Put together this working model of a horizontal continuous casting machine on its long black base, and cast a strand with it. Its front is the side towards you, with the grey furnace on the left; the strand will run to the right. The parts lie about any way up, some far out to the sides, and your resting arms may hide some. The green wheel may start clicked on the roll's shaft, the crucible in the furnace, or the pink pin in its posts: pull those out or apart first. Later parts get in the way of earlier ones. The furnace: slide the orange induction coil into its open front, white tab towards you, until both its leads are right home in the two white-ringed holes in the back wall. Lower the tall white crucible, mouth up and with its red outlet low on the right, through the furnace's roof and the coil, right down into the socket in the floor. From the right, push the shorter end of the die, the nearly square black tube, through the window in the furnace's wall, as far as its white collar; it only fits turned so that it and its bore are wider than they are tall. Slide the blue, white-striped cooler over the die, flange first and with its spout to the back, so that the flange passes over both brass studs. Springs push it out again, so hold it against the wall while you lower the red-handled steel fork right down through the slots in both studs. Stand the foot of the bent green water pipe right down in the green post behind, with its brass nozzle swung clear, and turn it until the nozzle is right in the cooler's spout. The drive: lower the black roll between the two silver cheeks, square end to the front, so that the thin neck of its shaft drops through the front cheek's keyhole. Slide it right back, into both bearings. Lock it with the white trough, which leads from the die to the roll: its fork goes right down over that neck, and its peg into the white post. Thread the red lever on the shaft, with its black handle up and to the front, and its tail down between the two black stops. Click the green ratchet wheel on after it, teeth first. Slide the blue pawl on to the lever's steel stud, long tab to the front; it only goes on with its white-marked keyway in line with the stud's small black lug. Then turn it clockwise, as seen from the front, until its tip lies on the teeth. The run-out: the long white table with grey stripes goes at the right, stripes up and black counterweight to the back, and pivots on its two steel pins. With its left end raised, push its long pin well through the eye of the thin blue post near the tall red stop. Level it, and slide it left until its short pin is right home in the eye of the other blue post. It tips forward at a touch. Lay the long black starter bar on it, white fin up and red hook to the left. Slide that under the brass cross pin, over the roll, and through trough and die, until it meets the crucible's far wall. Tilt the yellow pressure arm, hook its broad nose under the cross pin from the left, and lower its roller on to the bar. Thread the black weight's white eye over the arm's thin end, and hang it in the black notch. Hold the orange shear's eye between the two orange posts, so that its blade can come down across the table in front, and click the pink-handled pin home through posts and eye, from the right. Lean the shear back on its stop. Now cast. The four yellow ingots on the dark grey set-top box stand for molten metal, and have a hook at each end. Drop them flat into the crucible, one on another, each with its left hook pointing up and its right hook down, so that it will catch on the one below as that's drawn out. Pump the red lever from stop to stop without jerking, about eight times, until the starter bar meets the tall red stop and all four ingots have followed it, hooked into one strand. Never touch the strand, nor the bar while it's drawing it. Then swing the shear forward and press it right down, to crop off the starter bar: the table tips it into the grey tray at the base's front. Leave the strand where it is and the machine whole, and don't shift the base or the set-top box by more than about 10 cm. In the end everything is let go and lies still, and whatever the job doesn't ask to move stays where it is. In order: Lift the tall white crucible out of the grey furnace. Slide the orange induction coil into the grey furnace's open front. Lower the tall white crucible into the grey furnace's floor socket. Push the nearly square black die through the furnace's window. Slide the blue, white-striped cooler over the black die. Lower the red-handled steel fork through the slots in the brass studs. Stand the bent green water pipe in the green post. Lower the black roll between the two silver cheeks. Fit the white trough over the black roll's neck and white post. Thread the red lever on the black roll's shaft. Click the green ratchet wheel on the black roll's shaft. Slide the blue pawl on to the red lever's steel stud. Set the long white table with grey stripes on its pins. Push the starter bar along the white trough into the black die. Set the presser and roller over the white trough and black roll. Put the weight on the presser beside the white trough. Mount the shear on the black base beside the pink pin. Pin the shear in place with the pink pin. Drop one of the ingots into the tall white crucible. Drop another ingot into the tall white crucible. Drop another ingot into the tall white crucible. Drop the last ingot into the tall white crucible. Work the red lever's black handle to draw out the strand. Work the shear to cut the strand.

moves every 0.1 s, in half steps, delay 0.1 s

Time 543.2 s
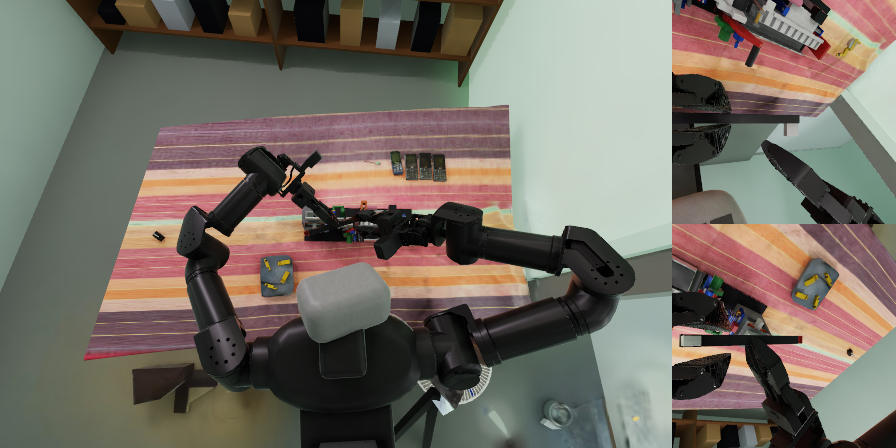C572 R507741327432567528471440574025e619657271 L497750329572543446500422437012e412706298

R488512501499502498500
R490512500
R487510500
R489512498
